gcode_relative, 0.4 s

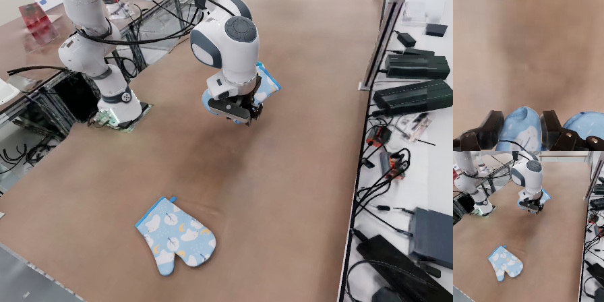R 594 -21 157, -17 22 -96, -99 -3 17, 44. Camera 878 -598 740, -34 56 -75, 90 41 -11

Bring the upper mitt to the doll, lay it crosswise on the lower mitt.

G91 G1 X-0.2 Y-47.5 Z-3.7 A-1.9 B-1.5 C2.8 S4.2
